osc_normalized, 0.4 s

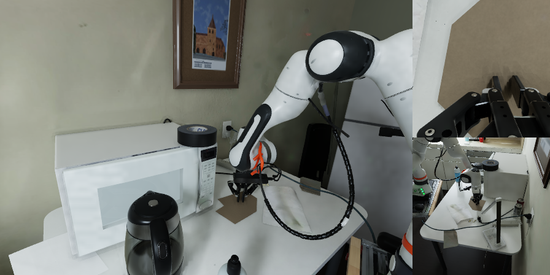R 536 -191 15, 4 -2 -100, 79 62 2, 20. Camera 191 545 551, 58 -76 -30, -79 -61 4

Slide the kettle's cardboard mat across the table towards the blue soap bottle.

[-0.026, 0.049, 0.002, -0.001, -0.002, -0.006, 0.55]
